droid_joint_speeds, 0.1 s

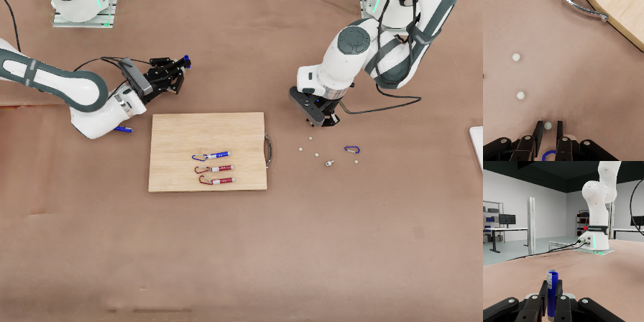R joints -47 78 58 -130 14 127 -132, 256 -146 88, -64 77 0, 77 64 0, 13. L joints -12 20 -20 -143 20 166 -1, 401 236 13, 7 -9 -99, -77 -64 0, 20. Camera 872 23 1030, -32 0 -95, -1 100 0

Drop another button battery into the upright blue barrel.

[0.00, 0.00, 0.00, 0.00, 0.00, 0.00, 0.00, 1.00, 0.01, 0.00, -0.01, 0.00, -0.01, -0.01, 0.01, 0.80]
